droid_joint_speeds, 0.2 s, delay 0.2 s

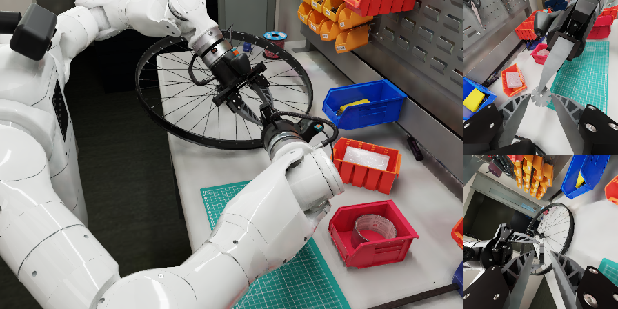R joints -25 -39 26 -91 128 47 11, 475 37 181, 15 97 -22, 42 -26 -87, 27. L joints -2 -24 -13 -120 -66 52 -20, 469 63 185, 49 -54 -69, -86 -42 -29, 37. Camera 215 -670 653, 19 78 -60, 97 -24 0

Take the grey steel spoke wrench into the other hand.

[0.00, 0.02, 0.00, -0.01, 0.00, -0.01, 0.02, 1.00, 0.00, 0.00, 0.00, 0.00, 0.00, 0.00, 0.00, 1.00]
